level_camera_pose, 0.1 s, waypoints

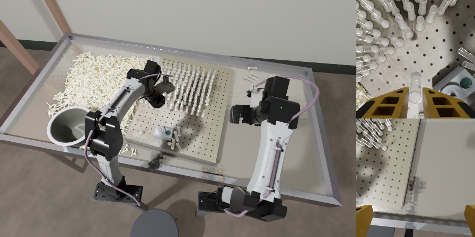R 278 607 353, 4 89 44, 100 -1 -8, 94. L -72 750 514, 25 94 22, 60 2 -80, 12. Camera 958, 2 87 49, 100 -2 0
R569652338504589544600499492094 L482688378525594522560502420012

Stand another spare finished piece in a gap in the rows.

R569652338504589545600499492094 L494685383528593525561502421008
